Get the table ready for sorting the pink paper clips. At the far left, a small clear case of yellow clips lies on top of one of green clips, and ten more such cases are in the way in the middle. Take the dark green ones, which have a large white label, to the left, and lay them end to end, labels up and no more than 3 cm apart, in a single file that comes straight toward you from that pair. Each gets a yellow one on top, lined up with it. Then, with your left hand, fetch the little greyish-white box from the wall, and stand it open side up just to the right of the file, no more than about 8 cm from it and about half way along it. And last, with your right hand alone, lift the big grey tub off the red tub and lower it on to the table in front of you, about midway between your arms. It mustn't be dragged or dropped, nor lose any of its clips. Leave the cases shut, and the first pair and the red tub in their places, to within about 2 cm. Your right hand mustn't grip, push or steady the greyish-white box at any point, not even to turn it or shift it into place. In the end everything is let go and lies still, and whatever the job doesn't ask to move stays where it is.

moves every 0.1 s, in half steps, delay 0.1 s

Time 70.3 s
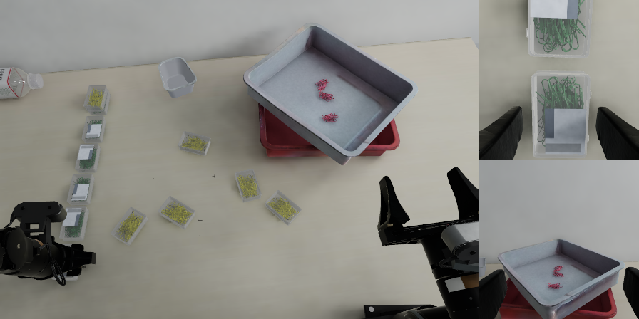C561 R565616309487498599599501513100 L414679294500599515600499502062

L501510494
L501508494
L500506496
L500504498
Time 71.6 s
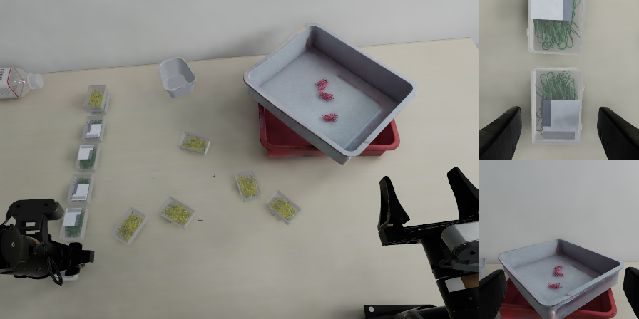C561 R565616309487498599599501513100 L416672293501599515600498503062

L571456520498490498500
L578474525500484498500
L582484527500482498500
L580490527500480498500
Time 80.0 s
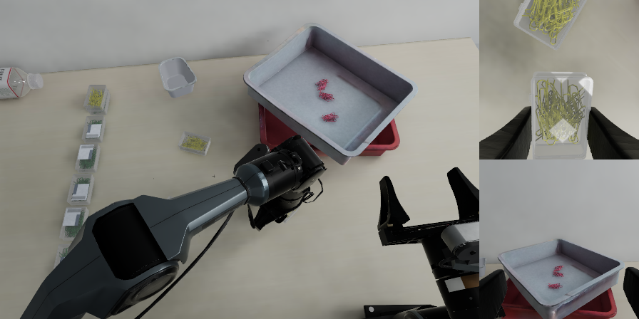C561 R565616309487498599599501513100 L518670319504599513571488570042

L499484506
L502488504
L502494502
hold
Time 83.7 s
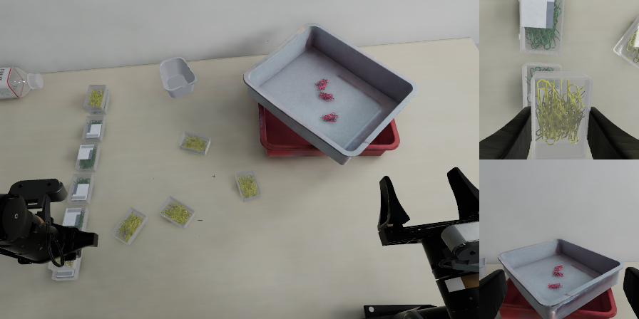C561 R565616309487498599599501513100 L417665294500600506600500505042

L485536493
L495538494
L497538494
L499534494
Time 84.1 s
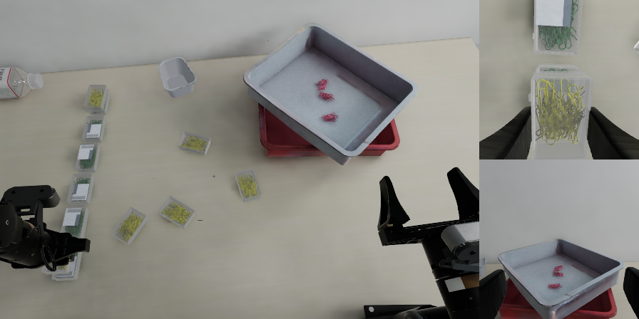C561 R565616309487498599599501513100 L414669294500600508600499504042

L499530492
L499530492
L499528490
L501528490
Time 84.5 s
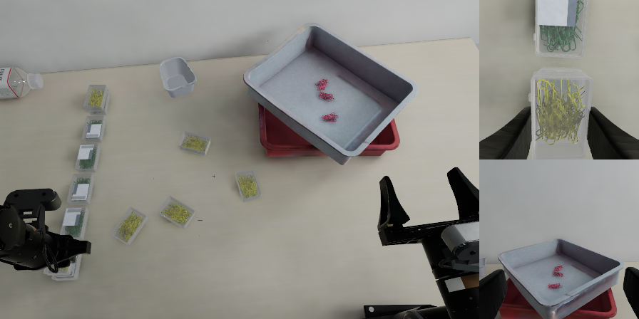C561 R565616309487498599599501513100 L414672294500600508600499504042

L501522490496500498521
L503516490496498498521
L503512490496498498518
L503512490
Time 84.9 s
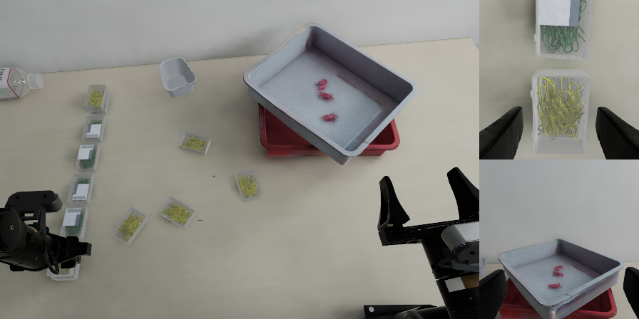C561 R565616309487498599599501513100 L413673294500600508600499503061

L503512490494498499500
L505512490
L503510492
L502506494
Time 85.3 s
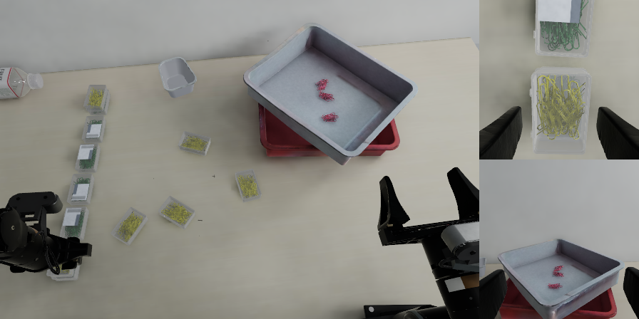C561 R565616309487498599599501513100 L413674293501600506600499504061

L502504498
L500502498
hold
hold
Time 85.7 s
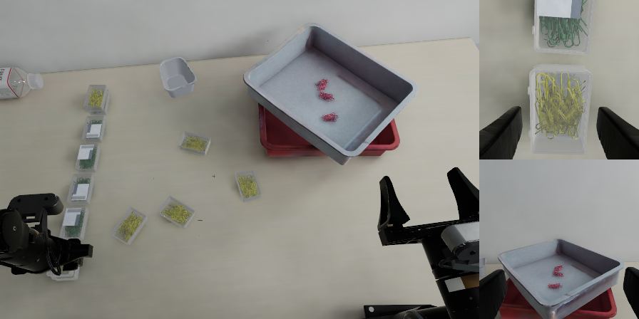C561 R565616309487498599599501513100 L414675293501600506600499505061

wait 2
L500476500
L502452500
L523446516502510500500
L543450532502518498500
L560468545506532499500
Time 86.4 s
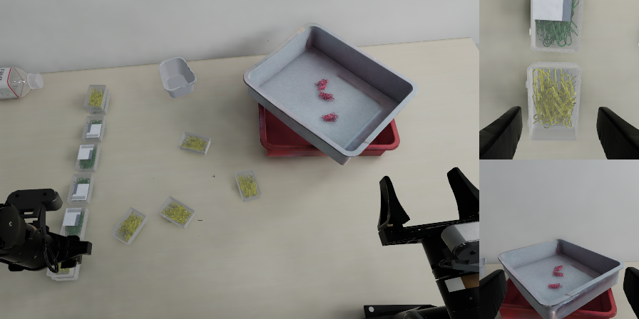C561 R565616309487498599599501513100 L417669294501600505600499500061

L568480552508540499500
L572494552508546499505
L572502550506546497505
L551500540506532497500
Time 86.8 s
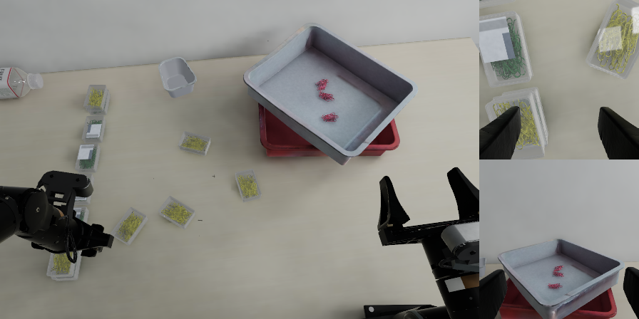C561 R565616309487498599599501513100 L428668302503600508597499476065

L545498538508528497500
L543498536508526497500
L543498536506526497500
L537498531506522497500
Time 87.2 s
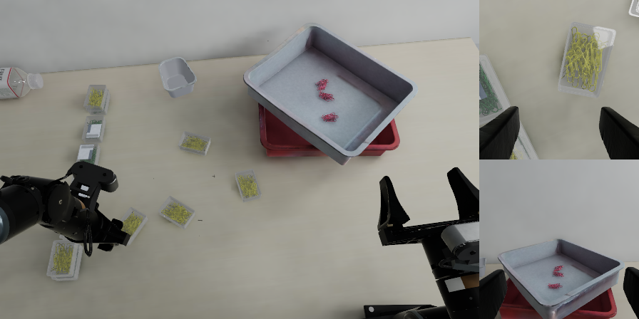C561 R565616309487498599599501513100 L435669307505599510592499461065

L532498527504516496500
L526498524504512498500
L524496522504508498500
L520496520504506498500
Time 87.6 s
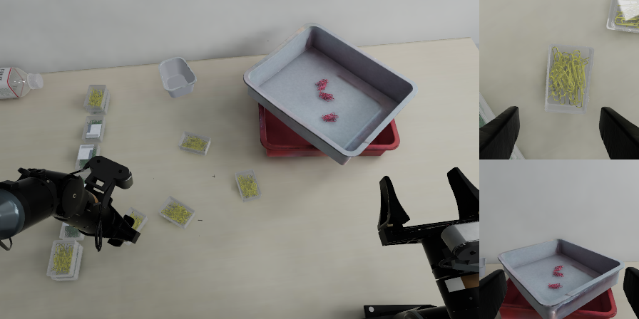C561 R565616309487498599599501513100 L440669309507599510589499454065

L518496520504506498500
L518496520504508498500
L516494519504506498500
L513494517504504498500
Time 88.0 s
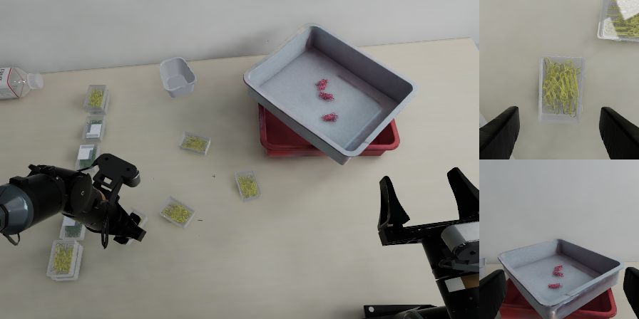C561 R565616309487498599599501513100 L442670311507599510587499451065

L509494513
L505494510
L505494510
L505494510
L505494510
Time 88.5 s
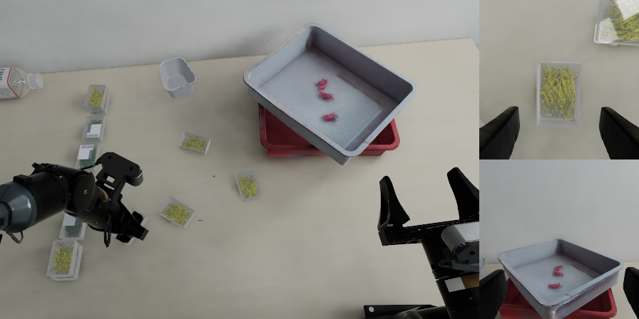C561 R565616309487498599599501513100 L443669312507599511587499450065

L503496508
L502496504
hold
hold
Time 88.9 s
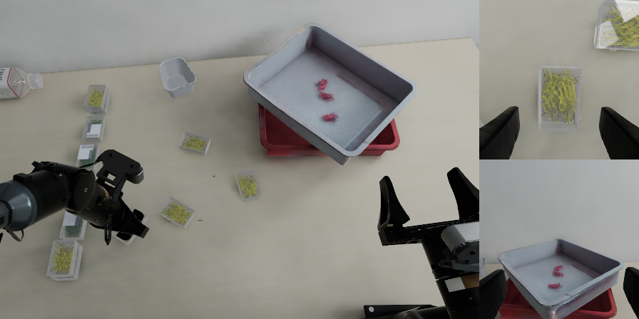C561 R565616309487498599599501513100 L443669313507599512587499450065

hold
L500522502
L502544504500502498500
L500558502
L496560496
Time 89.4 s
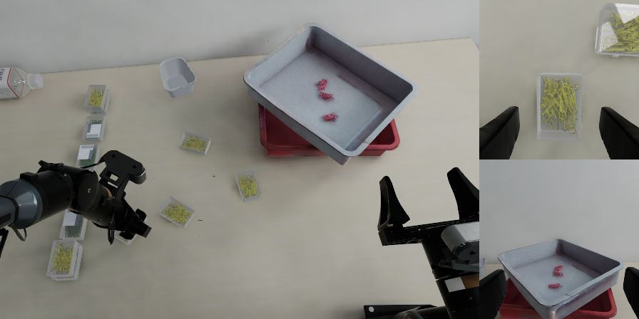C561 R565616309487498599599501513100 L444674314509599512586499449065

L495544494
L495530494
L495518494498498502496
L495512494
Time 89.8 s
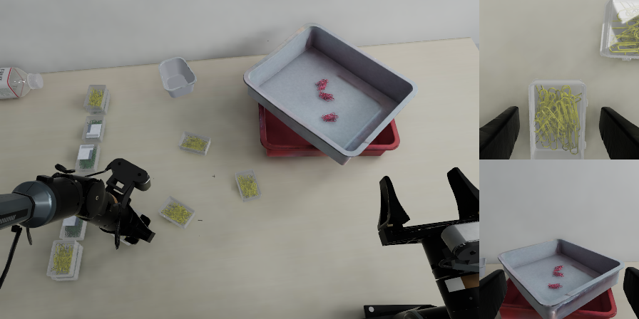C561 R565616309487498599599501513100 L444679314509599513586499448064

L495508494498498502491
L493506493498498502493
L493504493
L493504493
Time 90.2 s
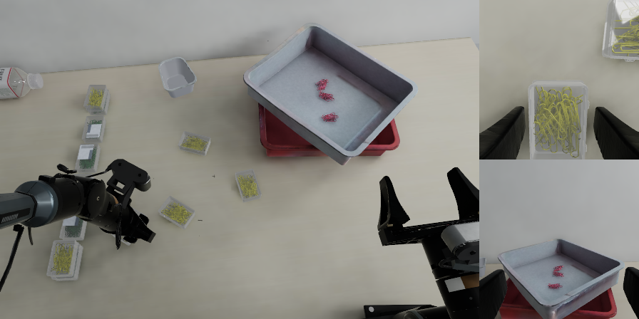C561 R565616309487498599599501513100 L444679314509599512586499449056

L495504494
L497504494
L496502496500500500460
L498502498500500500460
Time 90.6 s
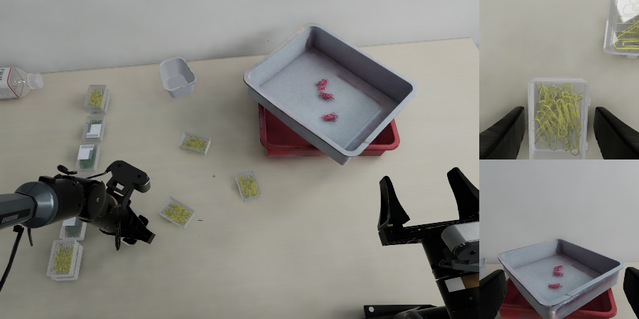C561 R565616309487498599599501513100 L444680313508599511586499450042

L500500500500502500460
L500500500500502500460
L500500500500500500460
hold
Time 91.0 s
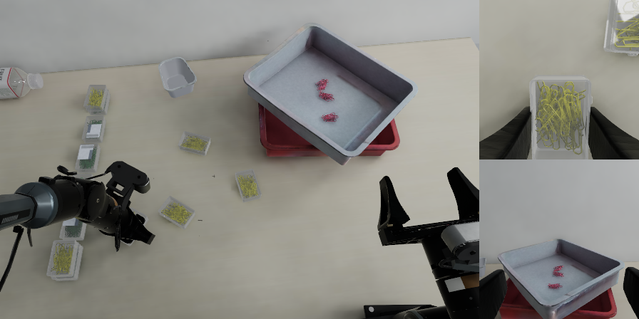C561 R565616309487498599599501513100 L444680313508599512586499449042

L500480500
L500460500
L488436501
L476420504
L479438506
L490462505
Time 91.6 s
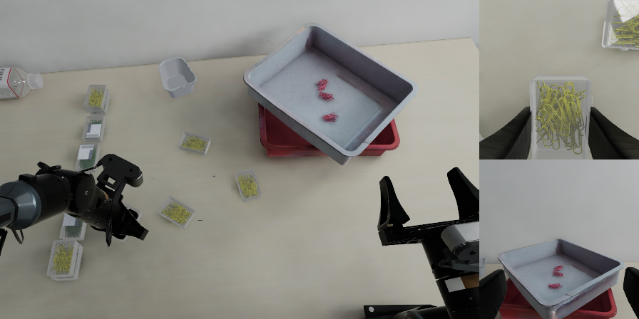C561 R565616309487498599599501513100 L441671313508599511587498450042

L498482504
L501486506
L501486506
L501486506
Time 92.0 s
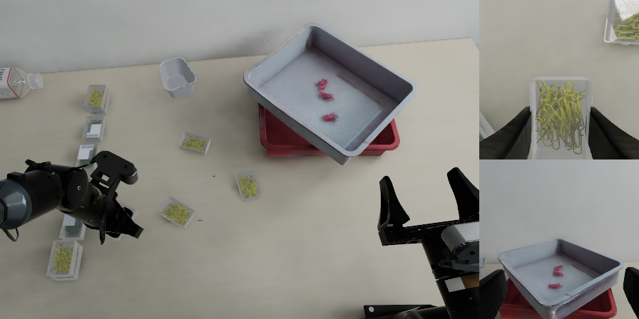C561 R565616309487498599599501513100 L440670313508599511587498450042

L502490504
L502494502
hold
hold
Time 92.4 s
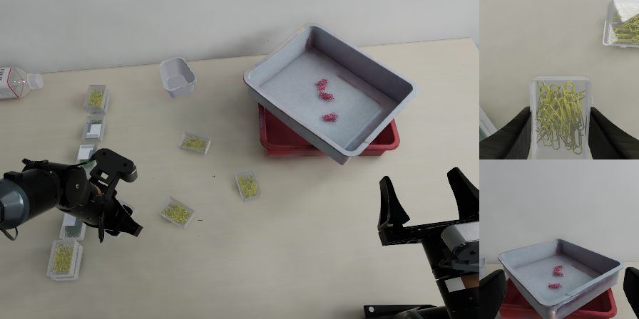C561 R565616309487498599599501513100 L440669313508599511587498450041

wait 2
L482496500500492500490
L462492501500482500490
L444490501500468500490
L434490500500458500490
L430492496498452500490
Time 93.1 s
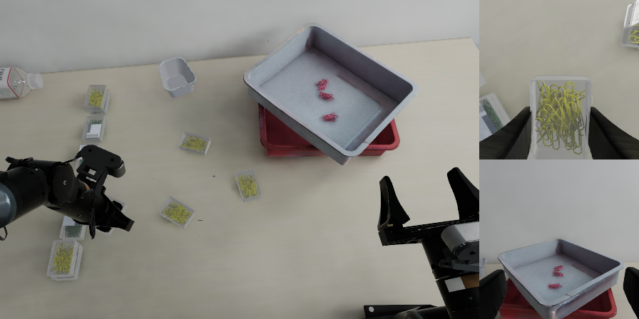C561 R565616309487498599599501513100 L433666314507599514592499461041

L430494494498452500490
L430498492496452500490
L430502494498452500490
L454504494498466500490
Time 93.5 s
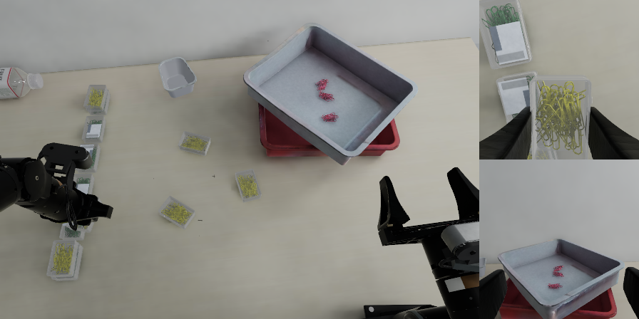C561 R565616309487498599599501513100 L421665314503599514599499487041

L464516497498478500490
L470526497498488498490
L470534499500490498490
L476534498500494500490
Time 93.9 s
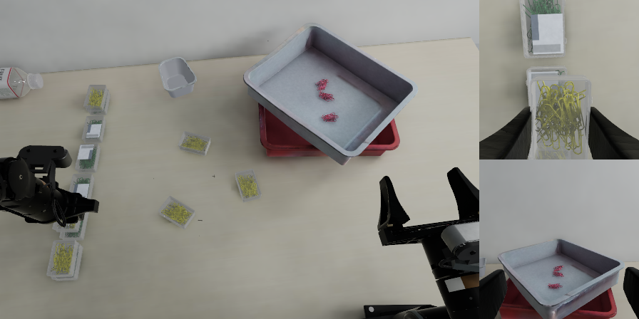C561 R565616309487498599599501513100 L414667314501599515600500497041

L488534497
L496532496
L500532496
L500532496
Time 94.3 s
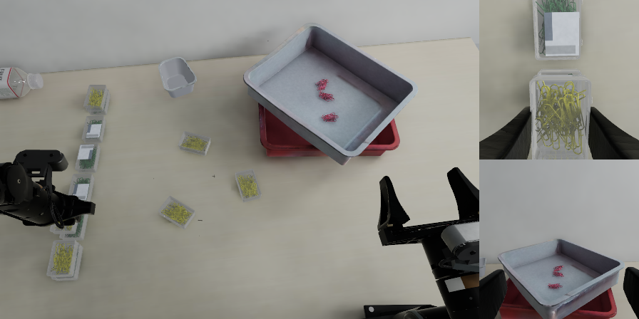C561 R565616309487498599599501513100 L413670314501599515600500498041

L500532496
L500530496
L501526494
L501520494498498498522
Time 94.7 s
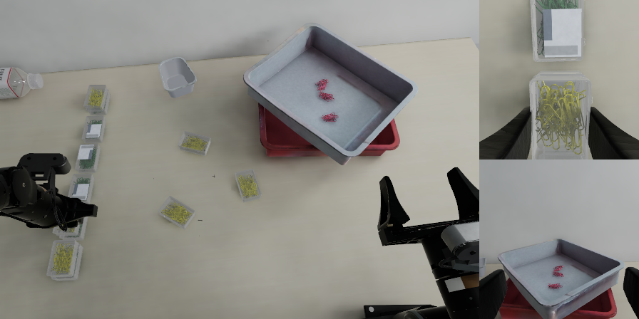C561 R565616309487498599599501513100 L413673314500599515600500497041

L501514494498498498522
L502512494498496498519
L502512494
L502512494
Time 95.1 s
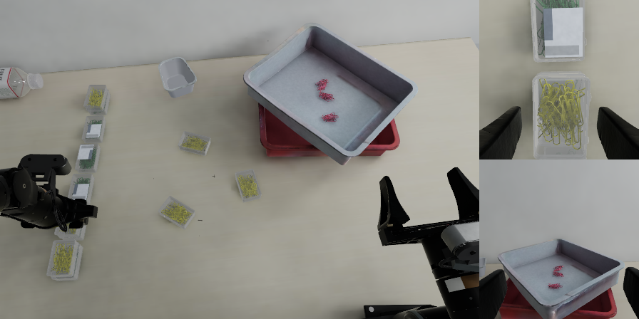C561 R565616309487498599599501513100 L412674314500599515600500497062

L502512494
L502508496
L500504498
hold
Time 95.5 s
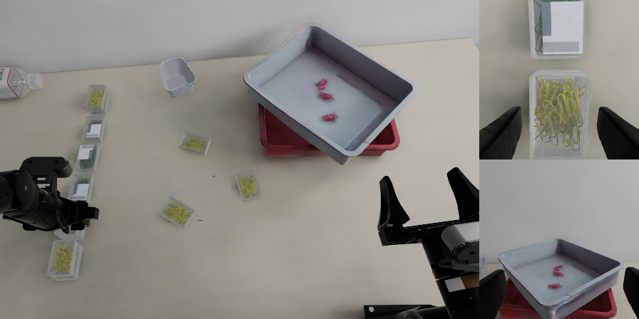C561 R565616309487498599599501513100 L413675314501599515600499498062

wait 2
L500476500
L502452500
L526444504498494500500
L551446508500488500500
L571464510500476502500
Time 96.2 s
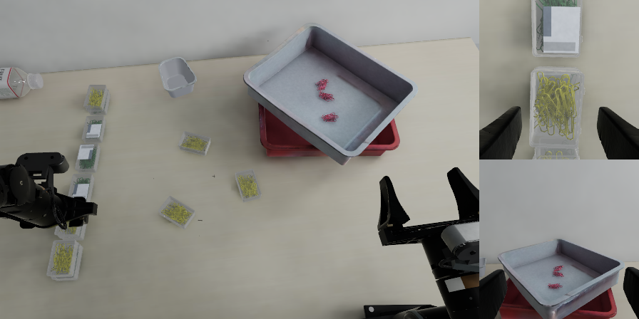C561 R565616309487498599599501513100 L416670314502599513600498504062

L577476513502464502500
L579484513502454502500
L579490513502452502500
L579496511500450504500
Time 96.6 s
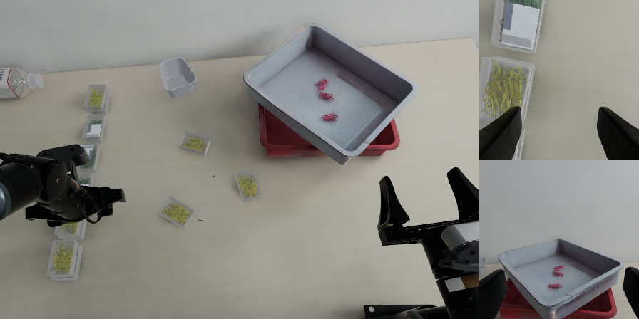C561 R565616309487498599599501513100 L427667315499599514597498523062

L579500511498450504500
L577498511498450504500
L577498511500450504500
L579498511500450504505
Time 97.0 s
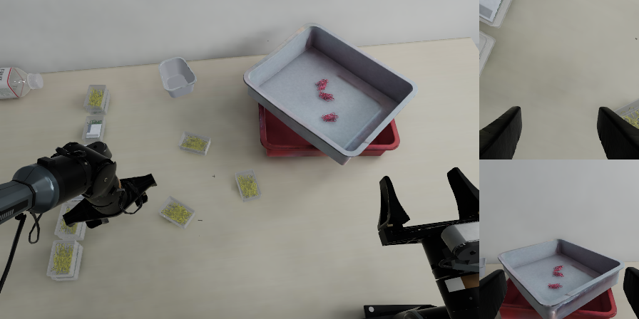C561 R565616309487498599599501513100 L442668316494599512585498553062

L578498509500452504505
L552498506500468504500
L542496504500472504500
L538496505500476504500
